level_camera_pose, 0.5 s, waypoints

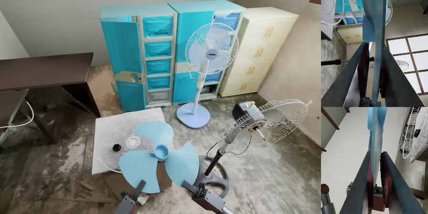R 109 746 251, -82 -28 49, -18 95 24, 6. L -80 693 232, 51 -3 86, 10 -99 -10, 8. Base. Camera 885, 0 70 71, 100 0 0
R527687313418472549482595524006 L480673308551497586510401490008 B500500500

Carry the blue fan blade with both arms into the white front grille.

R492693342413494549496600505000 L444686336547506588494401510000
